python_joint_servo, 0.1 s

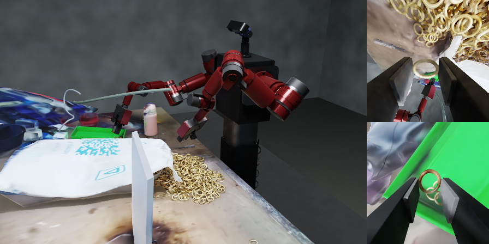R joints 161 -89 36 39 43 -72 -156, 635 -323 67, 41 10 -90, 13 -99 -5, 28. L joints -43 94 56 -107 68 2 -31, 359 53 132, 29 -54 -79, 86 51 -3, 32. Camera 942 1678 847, -32 -88 -34, -94 34 0
right.servo_j([2.817, -1.554, 0.633, 0.680, 0.758, -1.249, -2.731])
right.gripper.move(0.028)
left.servo_j([-0.749, 1.638, 0.977, -1.876, 1.191, 0.029, -0.535])
left.gripper.move(0.032)

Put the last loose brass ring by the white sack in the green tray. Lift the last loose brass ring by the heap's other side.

right.servo_j([2.818, -1.595, 0.616, 0.555, 0.774, -1.165, -2.777])
right.gripper.move(0.023)
left.servo_j([-0.813, 1.700, 1.057, -1.914, 1.192, 0.141, -0.570])
left.gripper.move(0.022)
